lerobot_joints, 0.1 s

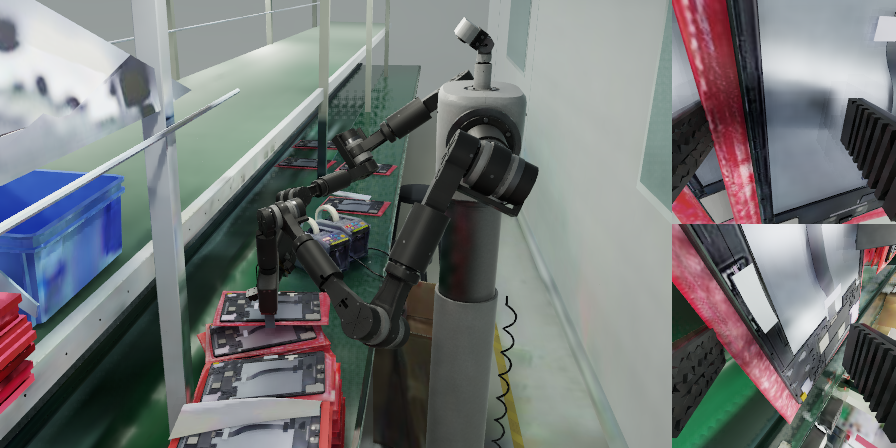R joints -35 97 20 -55 69 42 -119, 540 172 159, 21 72 -66, 16 64 75, 63. L joints -114 -68 130 -111 -43 100 -61, 498 320 150, 5 -25 -97, 18 -95 26, 65. Camera 125 1767 930, 13 -93 -34, -99 -14 0
{"right_j1.pos": -35.3, "right_j2.pos": 96.5, "right_j3.pos": 19.9, "right_j4.pos": -54.6, "right_j5.pos": 68.8, "right_j6.pos": 41.6, "right_j7.pos": -119.0, "right_grip.pos": 78, "left_j1.pos": -114.1, "left_j2.pos": -67.6, "left_j3.pos": 129.6, "left_j4.pos": -111.0, "left_j5.pos": -42.6, "left_j6.pos": 100.2, "left_j7.pos": -60.8, "left_grip.pos": 81}

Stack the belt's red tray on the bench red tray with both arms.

{"right_j1.pos": -36.0, "right_j2.pos": 98.3, "right_j3.pos": 20.5, "right_j4.pos": -52.8, "right_j5.pos": 68.5, "right_j6.pos": 39.6, "right_j7.pos": -119.6, "right_grip.pos": 75, "left_j1.pos": -113.5, "left_j2.pos": -66.4, "left_j3.pos": 128.1, "left_j4.pos": -111.1, "left_j5.pos": -43.6, "left_j6.pos": 99.8, "left_j7.pos": -60.3, "left_grip.pos": 75}
